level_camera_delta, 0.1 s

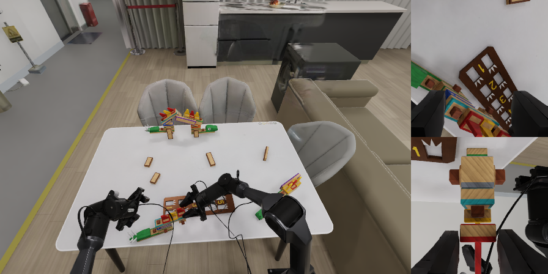R -87 774 314, -81 52 -27, 31 -1 -95, 30. L -253 721 302, 19 88 43, 45 -46 77, 56. Camera 907, 0 72 69, 100 0 0

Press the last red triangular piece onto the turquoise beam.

R500500500500500500470 L508512482487482482501
